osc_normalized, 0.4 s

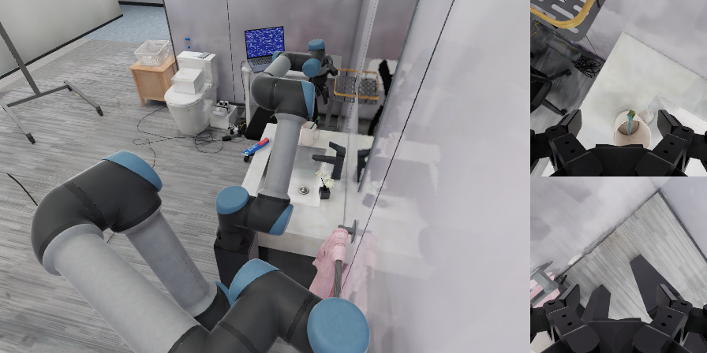R 324 -245 878, -1 0 -100, -64 -77 1, 85. L 239 1052 771, 21 9 -97, 49 -87 2, 85. Camera 269 -397 1557, -16 70 -69, 97 23 0

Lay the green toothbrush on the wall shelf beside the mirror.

[0.000, 0.000, 0.000, 0.000, 0.000, 0.000, -1.00, -0.013, -0.035, -0.019, -0.021, 0.021, -0.002, -1.00]
